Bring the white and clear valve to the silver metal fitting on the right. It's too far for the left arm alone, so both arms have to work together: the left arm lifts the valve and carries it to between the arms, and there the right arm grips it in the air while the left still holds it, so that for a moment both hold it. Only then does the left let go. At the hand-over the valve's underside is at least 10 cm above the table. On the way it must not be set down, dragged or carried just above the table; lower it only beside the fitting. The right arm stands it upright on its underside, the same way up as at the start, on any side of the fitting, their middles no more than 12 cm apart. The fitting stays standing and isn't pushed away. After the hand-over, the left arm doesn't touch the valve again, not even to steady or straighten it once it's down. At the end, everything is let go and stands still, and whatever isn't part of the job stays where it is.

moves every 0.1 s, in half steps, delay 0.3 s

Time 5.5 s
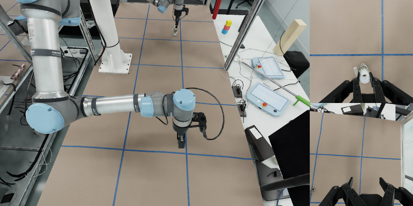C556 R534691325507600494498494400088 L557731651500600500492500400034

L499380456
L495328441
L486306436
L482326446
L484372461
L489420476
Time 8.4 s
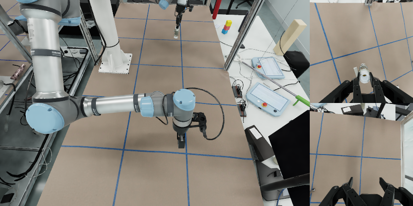C556 R534691325507600494498494400088 L549694576490596473464471411034

L406436300474530511490
L392426295472532513490
L405434332476528511490
L427450376482522508490
L451468420487514505490
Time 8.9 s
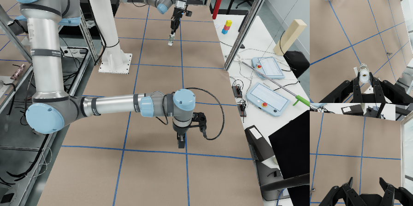C556 R534691325507600494498494400088 L535684539478589460451454425034

L471484457494508503490
L485494478
L491498489
L494500495
L497502497
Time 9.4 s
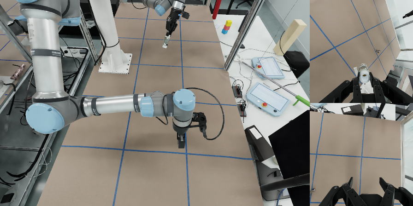C556 R534691325507600494498494400088 L526677525472585456447448433034

hold
hold
hold
hold
hold
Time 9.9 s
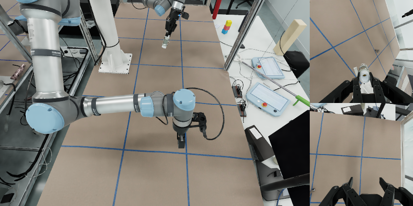C556 R534691325507600494498494400088 L525677523471585456447447434034

R508500512499496499500
R533500549494488497500
R567502610487472494500
R603502689482456487500
R631504780479438481500
R608504743484448482500
R576504686490460488500
R575504744492452482500
R570504838497440473500
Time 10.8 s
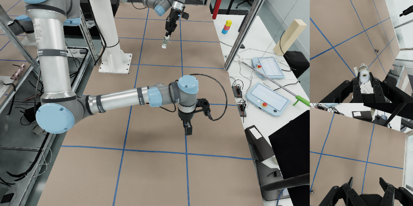C556 R544692344512599489514487402088 L525677523471585456447447434034

R556502800498448476500
R539500736501460482500
R518496804507452474500
R508494735508464480500
R481484846517448472500
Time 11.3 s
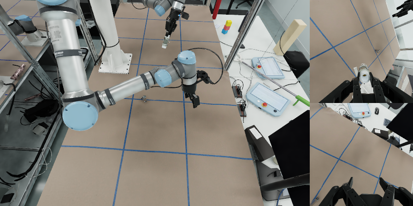C556 R557693388527596490540480411088 L525677524471585456447447434034

R477484777515460478500
R477486712512470484500
R445472783522462479500
R452476722518470484500
R409452815532460477500
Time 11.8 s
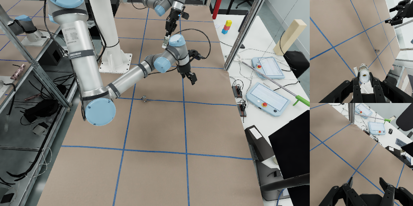C556 R557692429538592502556479420088 L526677524471585456447447434034

R422458748526468483500
R382434804539462481500
R403446731532472486500
R371426759540470485500
R398440691531478490500
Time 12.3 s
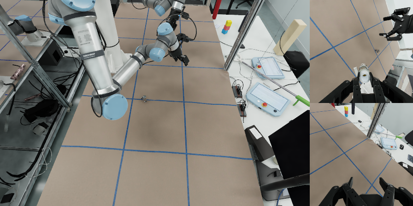C556 R548688464544588518566482428088 L526677524471585456447447434034

R379426704538476491500
R378422687536478493500
R392428656532482494500
R420446611524488498500
R449464567515492498500
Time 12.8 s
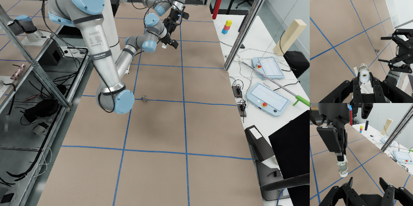C556 R532679498546580540575489435088 L526677524471585456447447434034

R472478537508496500500
R485488519
R493492510
R497494506
R499496504
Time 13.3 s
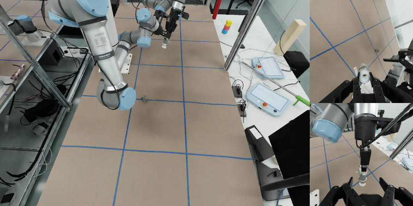C556 R520672514544574551579495439088 L526677524471585456447447434034

hold
hold
hold
hold
hold
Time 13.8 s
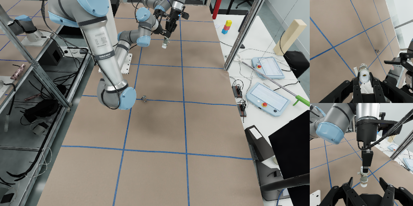C556 R520671515544573552580496440088 L525677524471585456447447434034

R504510504
R510518509
R515526516500500500479
R516530521500500500479
R514524518500500500479
R512524516
R512522516500500500492
R511522515
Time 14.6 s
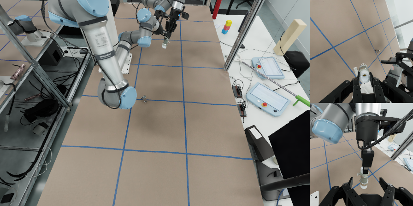C556 R521673517544573552579496439075 L525677524471585456447447434034

R511522515
R511520515
R511520515
R509518514
R508516512
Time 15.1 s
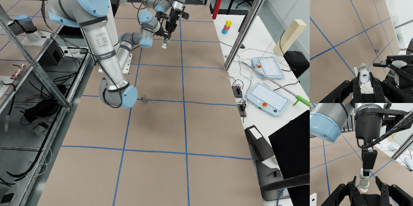C556 R523676519544573552579496439067 L525677524471585456447447434034

R508516512
R506514511
R506514511
R506512508
R506510508
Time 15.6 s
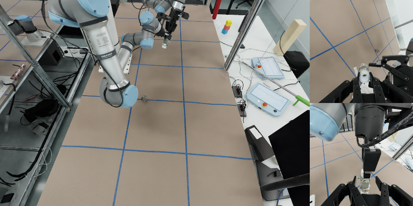C556 R524679521544573552579496439067 L525677524471585456447447434034

R505508507
R503508506
R503508506
R503508506
R503508506
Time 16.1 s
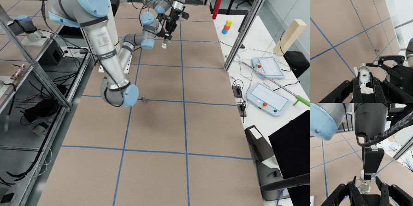C556 R525680522544573552579496439067 L525677524471585456447447434034

R503508506
R503508506
R503508506
R503508506
R503508506
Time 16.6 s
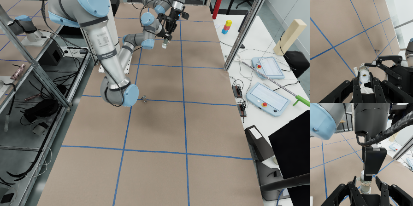C556 R525681523544573552579496439067 L525677524471585456447447434034

R503508506
R503506506
R504506504501500499460
R503504503501500499460
R501502501501500499460
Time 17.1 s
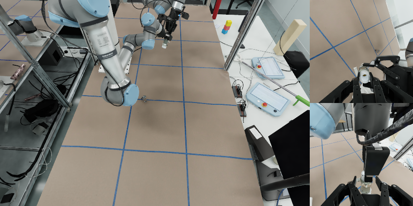C556 R526682523544573552579496439067 L525677524471585456447447434034

hold
R500502500500500500460
R499504499501500501460
R500504500500500500460
R500504500500500500460
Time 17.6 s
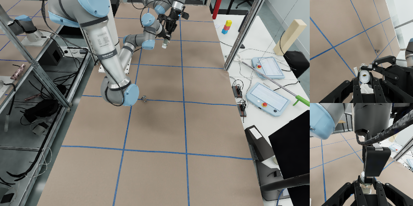C556 R526682524545572553579495439042 L525677524471585456447447434034

hold
hold
hold
hold
hold
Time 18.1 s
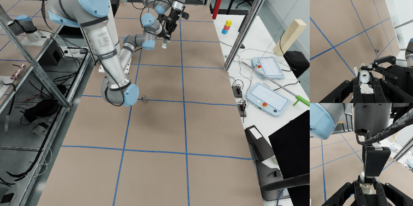C556 R526682524545572553579496439042 L526678524471585456447448434034

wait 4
L500500500499500501521
L500500500499500501521
L500500500499500501521
L500498500500500500521
L502488504500500500521
L508478510500500500506
L509470514
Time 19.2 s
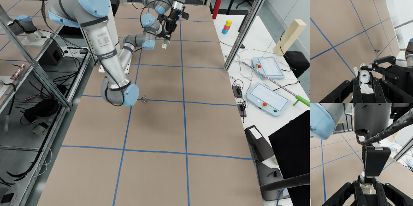C556 R526683524545572553579495439042 L525677523470585456447447434049

L511460515
L511458515
L511456515
L511456515
L512454516
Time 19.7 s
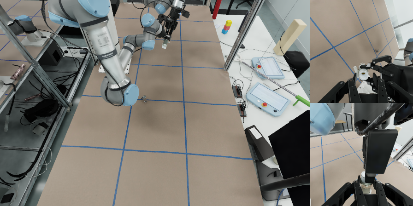C556 R526683524544572553579495439042 L526674525470585456447447434055

L511456515
L512456516
L512454516
L509456517
L508466512
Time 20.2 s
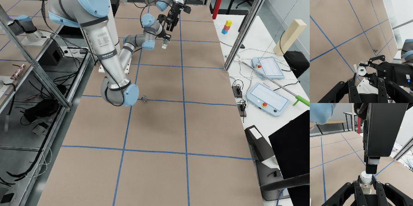C556 R526683524544573553579495439042 L528667527470585456447447434055

L505476510
L503486506
L503492503
L501496501
hold
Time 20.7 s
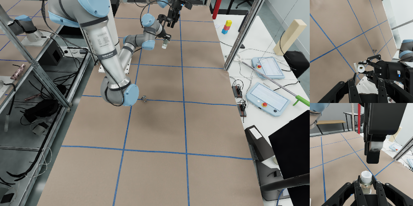C556 R526683524544573553579495439042 L529662529470585456447447434055

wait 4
R497500497500502503490
R491506492500506506490
R484516482501514511490
R472530469498522517490
R458544454497532524490
R445552442497542530490
